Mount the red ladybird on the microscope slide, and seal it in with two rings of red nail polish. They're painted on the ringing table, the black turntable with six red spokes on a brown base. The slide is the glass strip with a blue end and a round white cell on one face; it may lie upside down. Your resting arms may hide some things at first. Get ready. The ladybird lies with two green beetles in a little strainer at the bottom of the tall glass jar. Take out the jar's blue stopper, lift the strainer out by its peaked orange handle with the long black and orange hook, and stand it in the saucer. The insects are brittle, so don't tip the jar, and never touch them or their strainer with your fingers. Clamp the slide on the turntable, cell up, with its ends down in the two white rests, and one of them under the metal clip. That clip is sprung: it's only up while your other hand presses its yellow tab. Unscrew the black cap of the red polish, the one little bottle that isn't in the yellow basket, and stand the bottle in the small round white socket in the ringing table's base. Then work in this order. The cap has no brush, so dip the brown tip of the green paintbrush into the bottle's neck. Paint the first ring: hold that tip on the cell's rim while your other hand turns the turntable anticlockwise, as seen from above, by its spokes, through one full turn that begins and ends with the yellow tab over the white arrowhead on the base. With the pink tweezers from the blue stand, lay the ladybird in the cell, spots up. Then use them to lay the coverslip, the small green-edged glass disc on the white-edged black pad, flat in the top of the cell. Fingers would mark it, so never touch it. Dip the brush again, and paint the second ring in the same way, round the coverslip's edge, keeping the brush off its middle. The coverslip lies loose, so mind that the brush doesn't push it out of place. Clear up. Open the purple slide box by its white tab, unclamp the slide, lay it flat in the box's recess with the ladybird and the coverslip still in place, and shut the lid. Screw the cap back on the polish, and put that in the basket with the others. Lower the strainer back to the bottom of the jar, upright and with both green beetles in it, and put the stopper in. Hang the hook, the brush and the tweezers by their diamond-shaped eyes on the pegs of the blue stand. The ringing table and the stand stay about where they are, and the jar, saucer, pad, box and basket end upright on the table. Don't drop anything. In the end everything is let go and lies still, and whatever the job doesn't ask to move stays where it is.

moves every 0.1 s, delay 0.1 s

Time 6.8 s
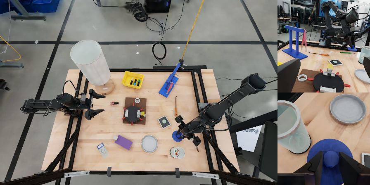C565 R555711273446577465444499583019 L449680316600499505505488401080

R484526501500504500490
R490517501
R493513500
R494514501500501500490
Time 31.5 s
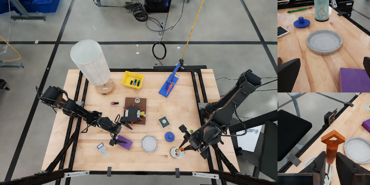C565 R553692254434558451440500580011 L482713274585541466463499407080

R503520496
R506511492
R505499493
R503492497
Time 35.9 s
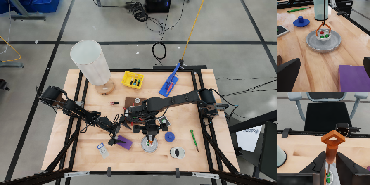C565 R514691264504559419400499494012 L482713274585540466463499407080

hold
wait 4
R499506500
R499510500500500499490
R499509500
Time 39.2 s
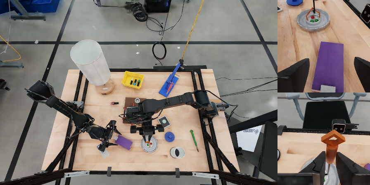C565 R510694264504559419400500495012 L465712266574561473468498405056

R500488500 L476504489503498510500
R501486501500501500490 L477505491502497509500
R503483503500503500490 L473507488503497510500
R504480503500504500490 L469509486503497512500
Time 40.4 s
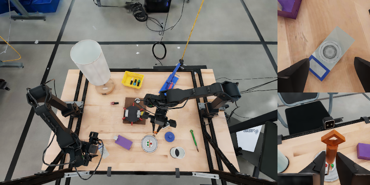C565 R522685277471558424407501536012 L436723254547587489479499402056

R520502528500520500490
R520501530500520500490
R520502530499520499490
R520502530499519500490
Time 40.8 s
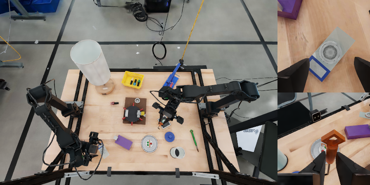C565 R531686289452558435420501560012 L436723254547587489479499402056

R520503531500519500490
R512502519500512500490
R512502520500512500490
R516502525500515500490
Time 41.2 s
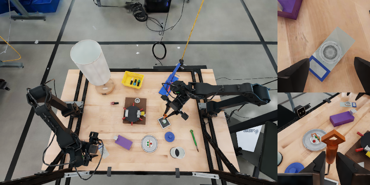C565 R537686298439558446434500575012 L436723254547587489479499402056

R513502522500512500490
R513503521500512499490
R516503526500515500490
R513503523500513500490
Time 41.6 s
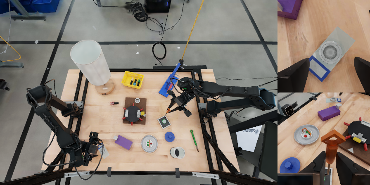C565 R543687308430558459450501587012 L436723254547587489479499402056

R513502524500512500490
R516502527500514500490
R514503524500512500490
R514504523500512500490
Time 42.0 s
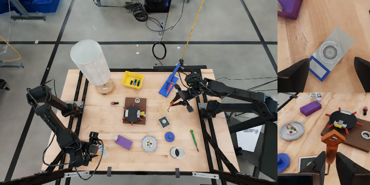C565 R548688318424558472467501594012 L436723254547587489479499402056

R516504528500514500490
R514504525500512499490
R514503526500512500490
R516503530500514500490
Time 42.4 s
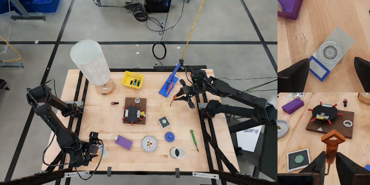C565 R554690328420558486483501599012 L436723254547587489479499402056

R515504527500513500490
R515504526500512500490
R516504530500513500490
R515504528500513500490
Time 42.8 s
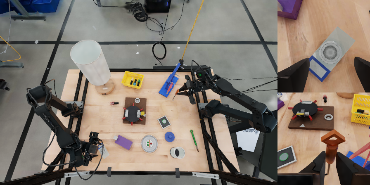C565 R560691339419558501503501600012 L436723254547587489479499402056

R515505527500512500490
R516504530500513500490
R516504530500513500490
R515505530500513500490
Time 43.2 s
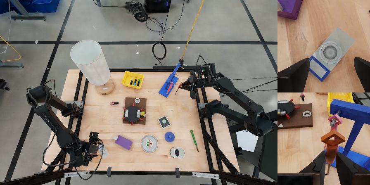C565 R566693351420558516520501598012 L436723254547587489479499402056

R516506532500513500490
R516505531500512500490
R515504531501512500490
R514504529500511500490
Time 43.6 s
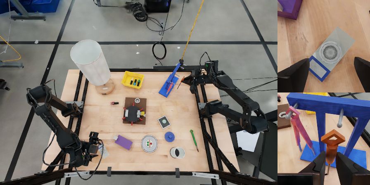C565 R572695363424558529537501593012 L436723254547587489479499402056

R512504525500510500490
R510504520500508500490
R506502513500505500490
R505502510500504500490
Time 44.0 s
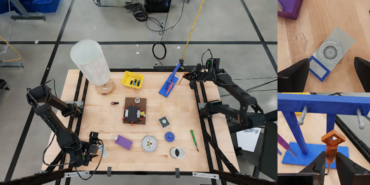C565 R576696371428558538547501588012 L436723254547587489479499402056

R504502510500504500490
R505501510500504500490
R504501508
R503501506500502500490
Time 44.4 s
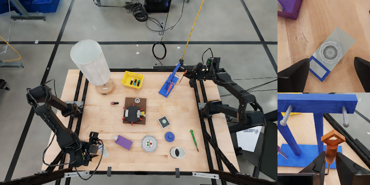C565 R578697375430558541551501586012 L436723254547587489479499402056

R502501505
R502501504500502500490
R502501505
R502501505500502500490
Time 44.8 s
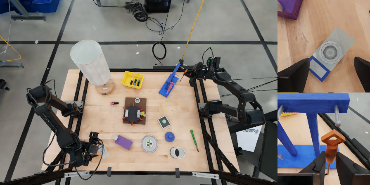C565 R578698376431558543553501585012 L436723254547587489479499402056

R502501504
R501500502
hold
hold
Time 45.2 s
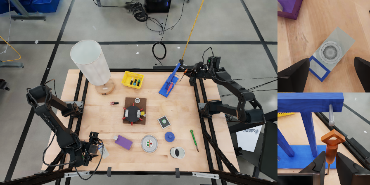C565 R579698378431558543554501584012 L436723254547587489479499402056

hold
R496500503
R492500505499500500490
R490500506
R490500506
R494500504
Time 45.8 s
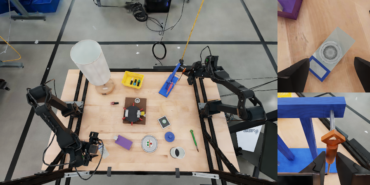C565 R575698380431559543554502584012 L436723254547587489479499402056

R495499504
R495499504
R495499504
R496500503
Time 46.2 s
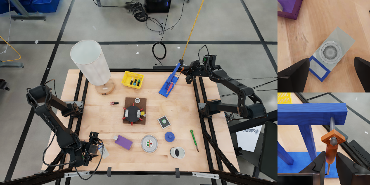C565 R573698381431559543554502584012 L436723254547587489479499402056

R497500502
R498501502
R497502502
R496502503
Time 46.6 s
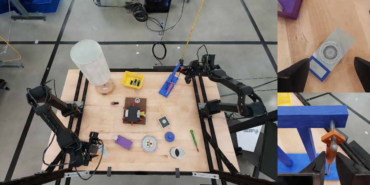C565 R572698382431558543554502584012 L436723254547587489479499402056

R498502502500500500522
R499501501500500500522
R500500500500500500517
hold
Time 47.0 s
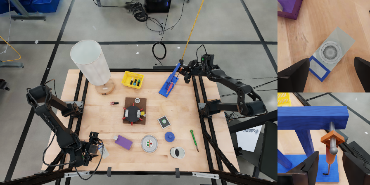C565 R572698382431558543554502584031 L436723254547587489479499402056

hold
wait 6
L503505499
L506510498
L506511498
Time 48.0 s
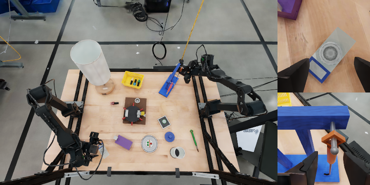C565 R572698382431559543554502584031 L437725254548587489479499402056

L503506499
L503505499
L503505499500501500500
L503505499
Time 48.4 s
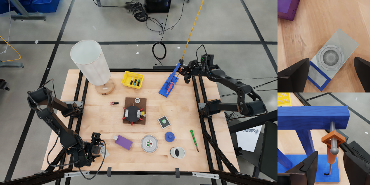C565 R572698382431559543554502584031 L439727253548587489479499402056

L502505500
L502505500
L502505499
L502505500
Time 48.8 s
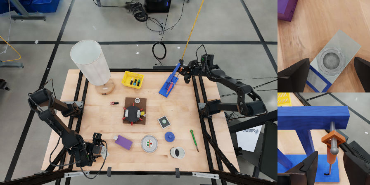C565 R572698382431559543554502584031 L440729253548587489478499402056

L501503500500500500471
L500501500500500500471
L500501500500500501482
L500500500500500500490
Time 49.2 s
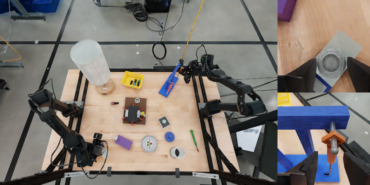C565 R572698382431559543554502584031 L440730253548587489478499402037

L500500500500501500490
L499501500500501500490
hold
hold
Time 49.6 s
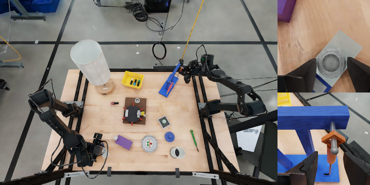C565 R572698382431559543554502584031 L440730253548587488477499403037

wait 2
R512501492 L500488502
R525501484 L501475503500499501490
R524503473499498499500 L508470510500495500490
R516504467499497498500 L514473518500492500490
